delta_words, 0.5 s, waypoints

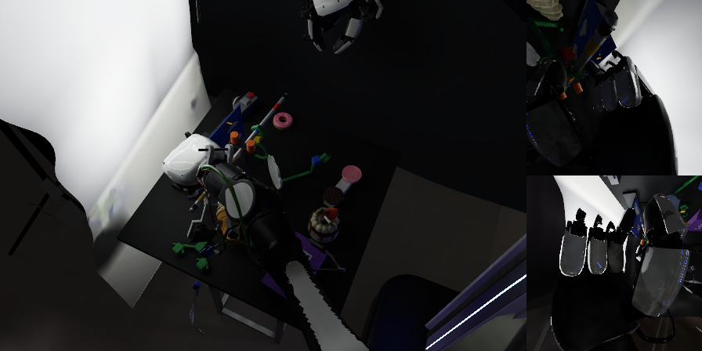R 148 629 734, -12 82 -56, 98 1 -19, 16, tips 36 92 69, 38 50 74, 22 74 7, 37 72 -7, 50 71 -23. L -80 674 424, 32 81 49, -84 0 54, 30, tips 24 -98 78, 24 -42 80, 19 -76 9, 34 -74 0, 49 -77 -18. Camera 832, 0 84 54, 100 0 0

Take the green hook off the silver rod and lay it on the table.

R right 0 tipaway 0 open 5t500499500i500501500 L left 24 down 1 near 42 tipaway 0 close 15t500500500
